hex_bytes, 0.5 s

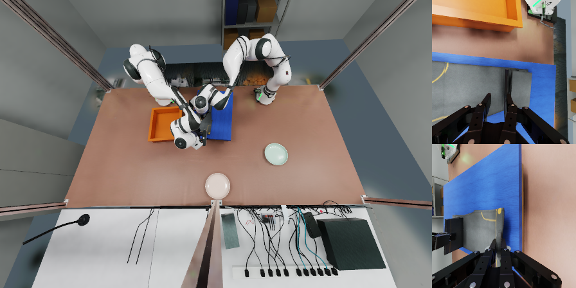R -149 912 431, 18 82 55, -6 57 -82, 12. L -135 881 612, -11 90 43, 7 -42 90, 35. Camera 1051, -2 94 34, 100 2 0

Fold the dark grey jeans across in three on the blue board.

800800800800800800FFF7F88047568008008009AD
